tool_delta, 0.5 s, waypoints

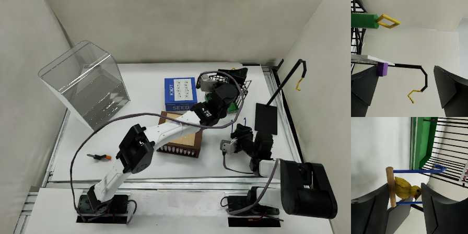R 288 824 399, -40 46 79, -9 -88 47, 47. L 245 584 505, 37 9 92, 3 -100 9, 87. Camera 882, -1 87 50, 100 1 0

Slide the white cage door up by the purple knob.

R500500500500500500493 L501509497499500499500
